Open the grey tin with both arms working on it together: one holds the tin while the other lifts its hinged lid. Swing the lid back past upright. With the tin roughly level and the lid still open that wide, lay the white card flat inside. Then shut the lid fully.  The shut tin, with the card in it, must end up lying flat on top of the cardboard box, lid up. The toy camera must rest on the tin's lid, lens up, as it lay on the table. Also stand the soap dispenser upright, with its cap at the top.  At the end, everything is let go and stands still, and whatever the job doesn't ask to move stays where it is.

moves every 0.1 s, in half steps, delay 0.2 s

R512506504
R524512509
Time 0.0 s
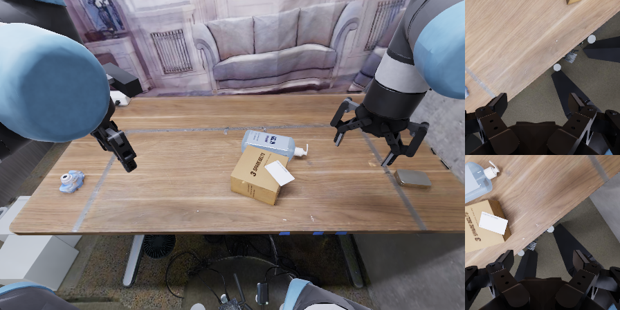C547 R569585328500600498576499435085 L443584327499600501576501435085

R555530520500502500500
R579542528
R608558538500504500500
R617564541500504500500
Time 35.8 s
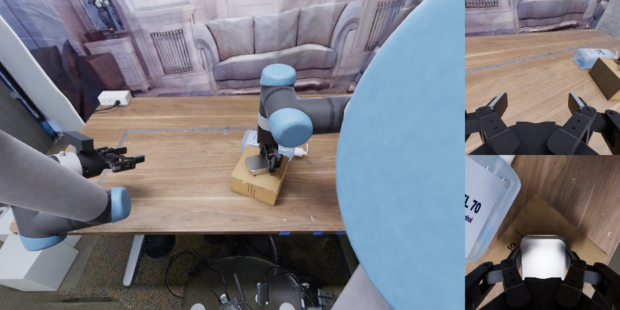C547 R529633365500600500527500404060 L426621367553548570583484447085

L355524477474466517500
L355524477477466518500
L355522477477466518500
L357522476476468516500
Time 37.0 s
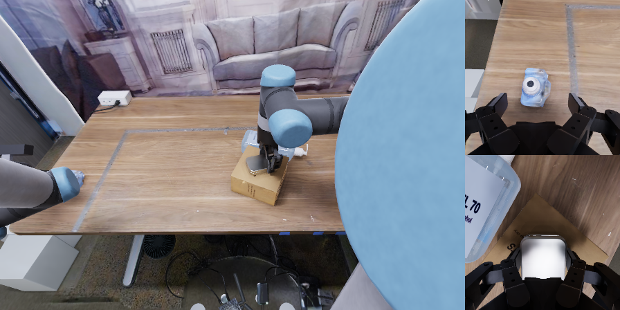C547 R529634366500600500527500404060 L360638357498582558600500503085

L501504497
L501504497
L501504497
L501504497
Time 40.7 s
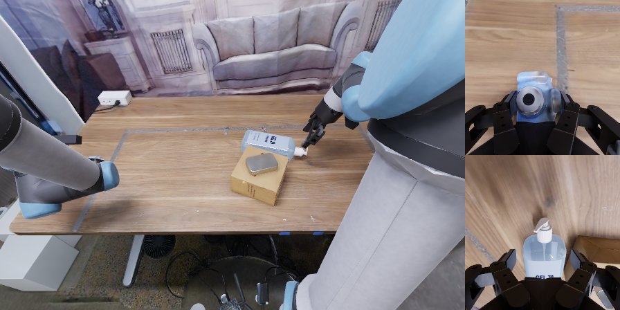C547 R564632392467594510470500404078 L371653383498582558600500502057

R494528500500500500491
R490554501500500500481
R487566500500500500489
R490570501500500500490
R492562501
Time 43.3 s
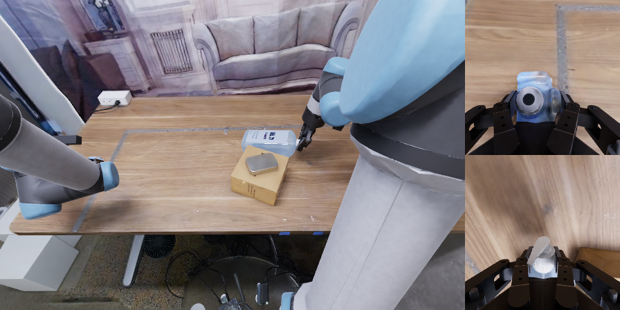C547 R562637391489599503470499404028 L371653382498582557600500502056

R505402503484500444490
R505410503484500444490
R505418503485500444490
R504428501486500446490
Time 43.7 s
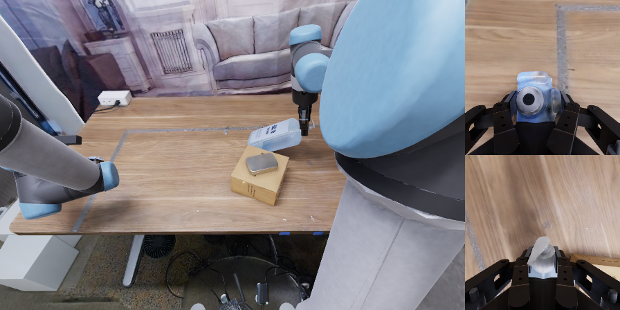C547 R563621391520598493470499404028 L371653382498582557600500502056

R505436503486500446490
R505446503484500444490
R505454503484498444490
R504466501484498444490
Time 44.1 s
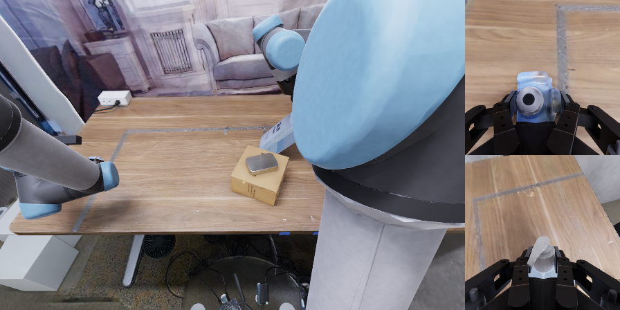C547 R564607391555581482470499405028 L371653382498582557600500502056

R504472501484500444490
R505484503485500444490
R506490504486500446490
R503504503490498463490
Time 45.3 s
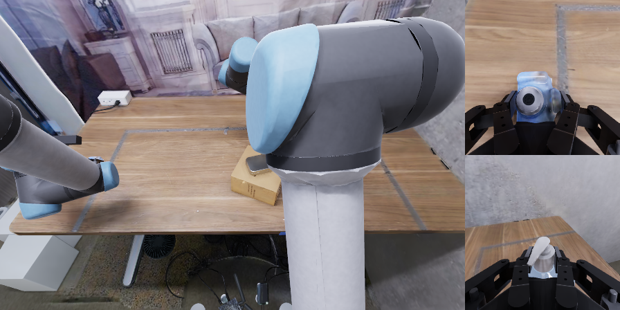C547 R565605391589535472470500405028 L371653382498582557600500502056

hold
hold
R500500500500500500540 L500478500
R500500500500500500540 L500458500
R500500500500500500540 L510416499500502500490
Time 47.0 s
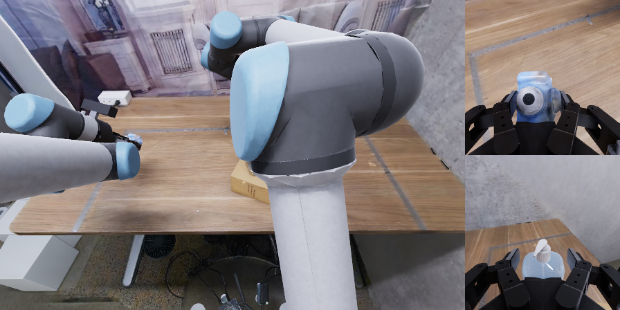C547 R553593395590535472470500405069 L419621377521582553593500462056

R602466478500520500500 L649468484502536499490
R595488483500518500500 L648476482502536499490
R576494487500516500500 L650478482500536500490
R539502491500508500500 L650484482500538500490
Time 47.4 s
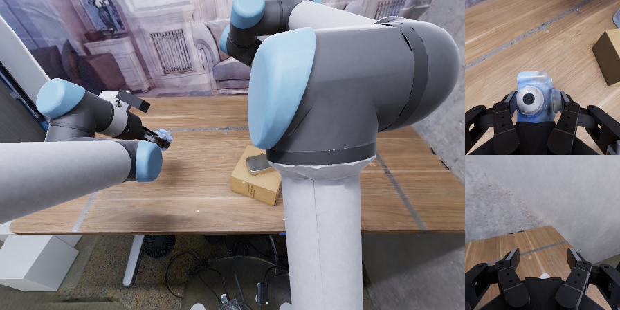C547 R567583392586535462459500409069 L448615374534582546580500440056

R517500494 L650488482500538500490
L652492481502538499490
L652494483500536500490
L652496483500536500490
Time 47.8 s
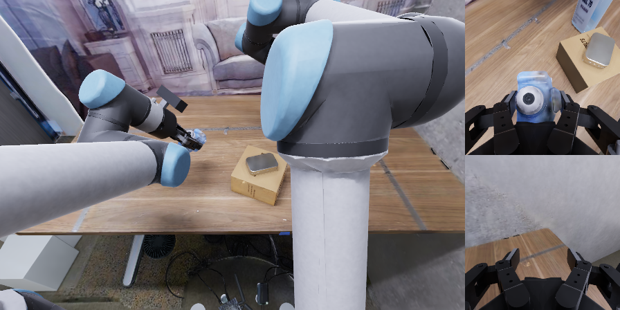C547 R575583391584535457455500411069 L472613371543582538566500425056

L652496483500538500490
L652496483500538500490
L652496483500538500490
L626512485500530500490
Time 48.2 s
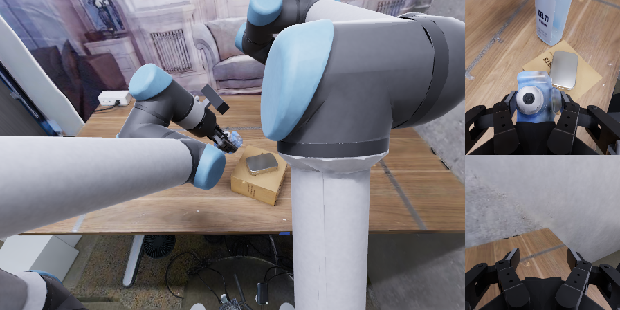C547 R575583390584535457455500411069 L502612368551582526545500411056

L599528488502524499490
L551538494500512500490
L526538496500506500490
L506522498
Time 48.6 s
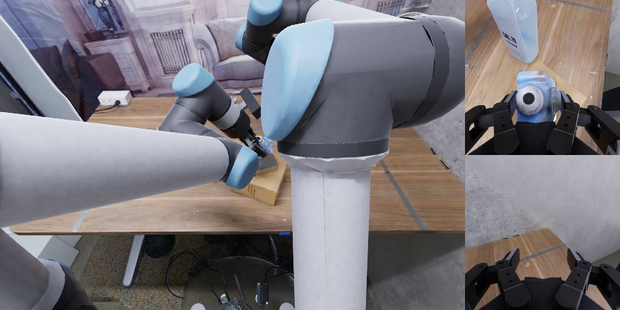C547 R575583390584535457455500411069 L523616365555582516528500404056

L504510499
hold
hold
hold
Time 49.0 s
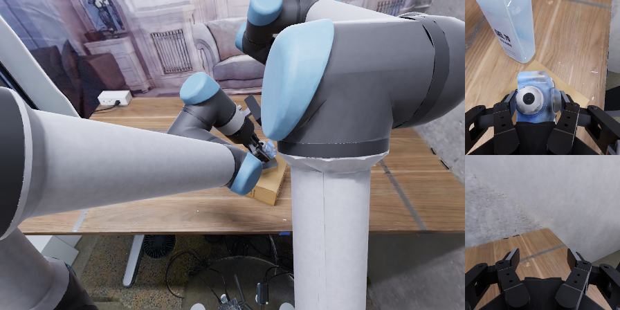C547 R575583390584535457455500411069 L525620365555582515527500404056

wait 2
L501510502
L501520502
L501526502
L500524500
L498520501
L498516501
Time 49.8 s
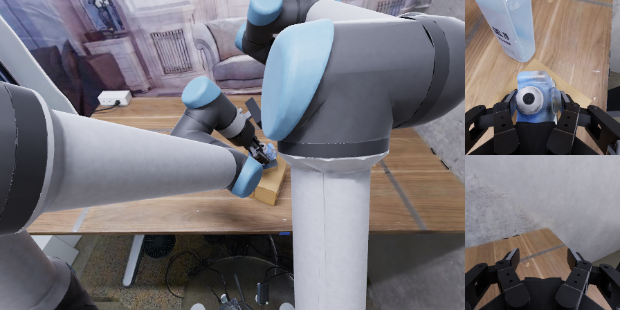C547 R575583390584535457455500411069 L525622365555582515527500404056

L498510501
L497506499
L497504499500500500528
L497504499500500500528
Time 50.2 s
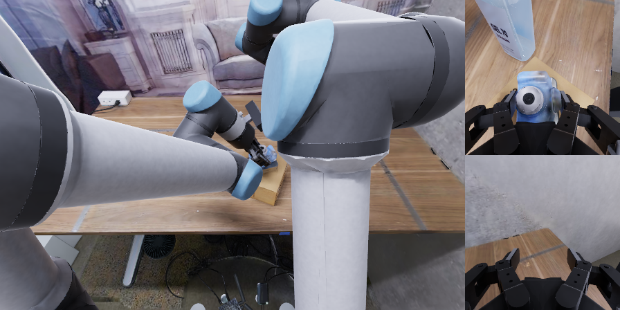C547 R575583390584535457455500411069 L525625366555582515527500404056

L497502499500500500528
L497502499500500500523
L498502501500500500510
hold
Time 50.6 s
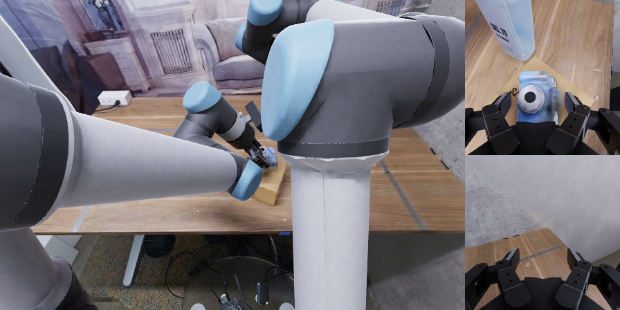C547 R575583390584535457455500411069 L525625365555582515527500404080

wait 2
L497490499
L496480499
L491456497
L487438498
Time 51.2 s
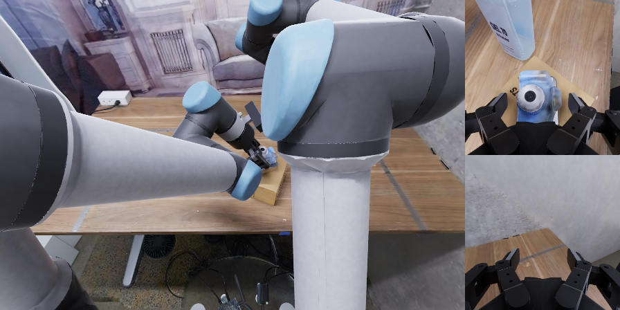C547 R575583390584535457455500411069 L525625365555582515527500404085

L473412494
L461398492
L461410492
L473434494
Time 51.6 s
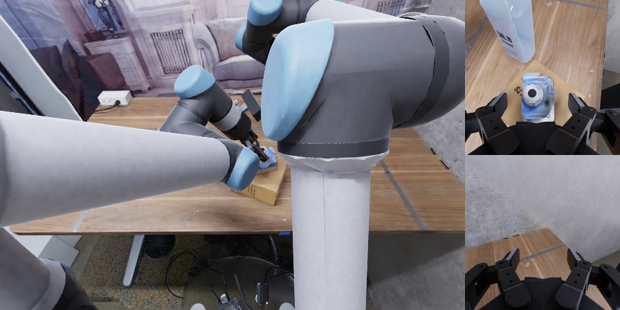C547 R575583390584535457455500411069 L522616364555582515527500404085

L487468498
L496482499
L501494502
L501494502
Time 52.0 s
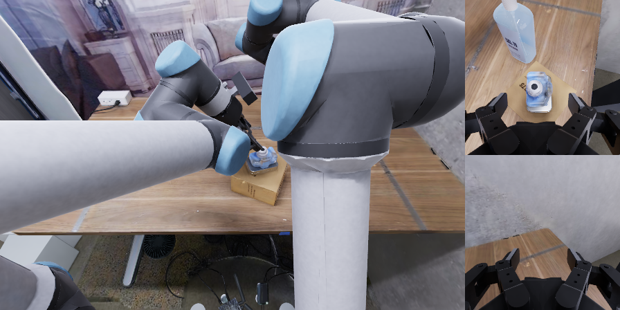C547 R575583390584535457455500411069 L517604363555582515527500404085

L500496500
hold
hold
hold
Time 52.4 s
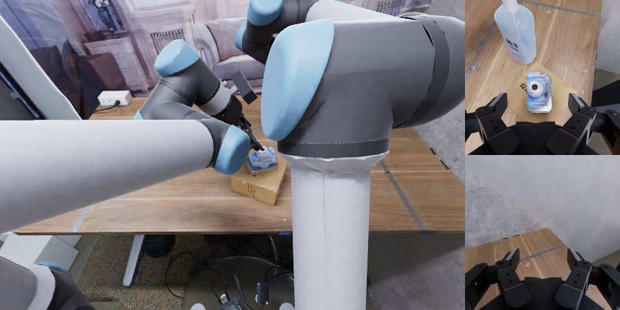C547 R575583390584535457455500411069 L517603363555582515527500404085

hold
hold
hold
hold
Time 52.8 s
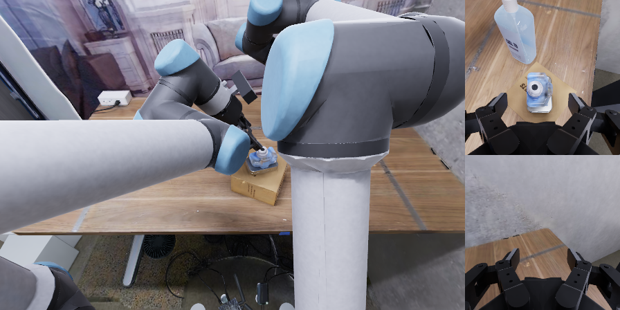C547 R575583390584535457455500411069 L517603363555582515527500404085

hold
hold
hold
hold
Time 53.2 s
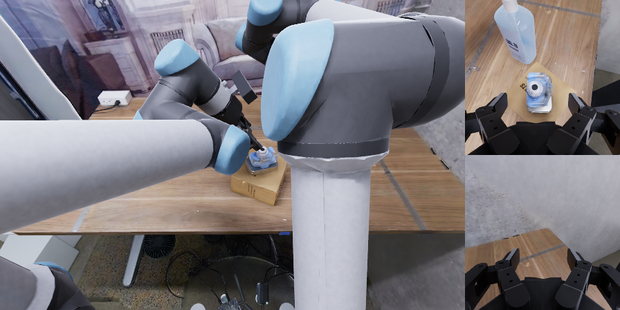C547 R575583390584535457455500411069 L517603363555582515527500404085

hold
hold
hold
hold
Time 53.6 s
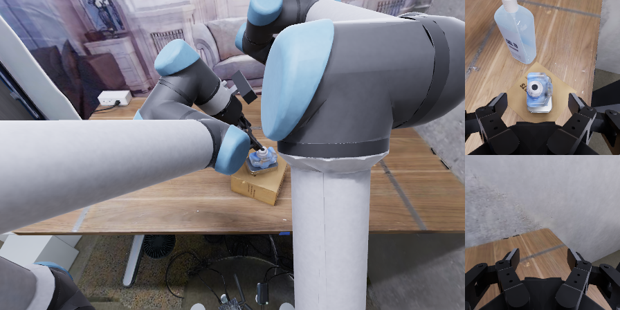C547 R575583390584535457455500411069 L517603363555582515527500404085

done
